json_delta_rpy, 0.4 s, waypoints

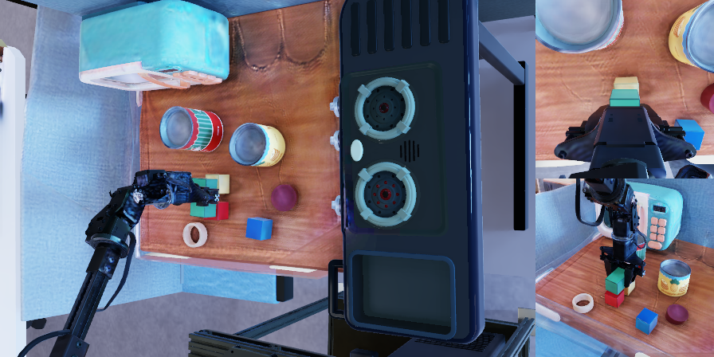R 322 76 50, 1 1 -100, -3 -100 -1, 30. Camera 364 -489 755, -2 53 -85, 3 -85 -53

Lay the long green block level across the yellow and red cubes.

{"arm": {"rotation": {"roll": -0.1, "pitch": 0.0, "yaw": 0.1}, "grip": 0.49}}
